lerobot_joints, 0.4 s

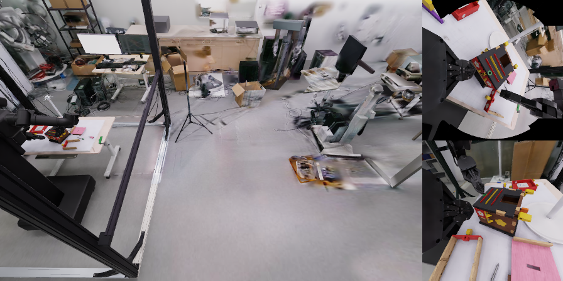R joints -38 -58 68 -101 -126 48 -17, 279 -90 123, -10 67 -73, 3 -74 -68, 0. L joints -26 61 -82 -130 47 28 31, 274 65 106, 50 -48 -72, -75 -65 -9, 0. Camera -1253 -1711 1713, 67 -1 -74, -2 -100 0
{"right_j1.pos": -38.0, "right_j2.pos": -58.3, "right_j3.pos": 68.0, "right_j4.pos": -101.1, "right_j5.pos": -126.1, "right_j6.pos": 47.9, "right_j7.pos": -17.4, "right_grip.pos": 0, "left_j1.pos": -26.1, "left_j2.pos": 61.3, "left_j3.pos": -81.9, "left_j4.pos": -130.1, "left_j5.pos": 47.3, "left_j6.pos": 27.6, "left_j7.pos": 30.5, "left_grip.pos": 0}

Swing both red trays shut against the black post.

{"right_j1.pos": -38.0, "right_j2.pos": -58.3, "right_j3.pos": 68.0, "right_j4.pos": -101.0, "right_j5.pos": -126.1, "right_j6.pos": 47.9, "right_j7.pos": -17.4, "right_grip.pos": 0, "left_j1.pos": -26.1, "left_j2.pos": 58.5, "left_j3.pos": -81.1, "left_j4.pos": -128.1, "left_j5.pos": 48.1, "left_j6.pos": 28.6, "left_j7.pos": 32.4, "left_grip.pos": 0}
